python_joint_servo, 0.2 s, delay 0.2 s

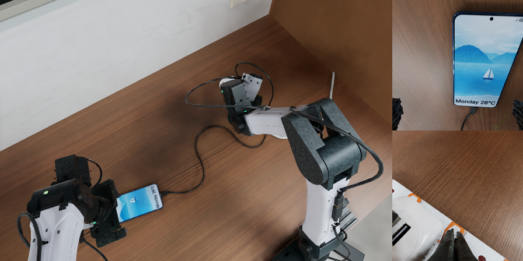R joints -8 120 63 11 39 31, 460 -416 42, 45 -70 -55, -83 -55 3, 0. L joints -16 113 88 -66 12 -92, 345 118 88, -6 -21 -98, 97 -24 -1, 89. Camera 159 9 764, 36 -25 -90, -56 -83 1
right.servo_j([-0.142, 2.099, 1.102, 0.199, 0.685, 0.549])
right.gripper.move(0.000)
left.servo_j([-0.284, 1.965, 1.531, -1.147, 0.207, -1.603])
left.gripper.move(0.089)

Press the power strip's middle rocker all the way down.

right.servo_j([-0.138, 2.124, 1.093, 0.225, 0.662, 0.568])
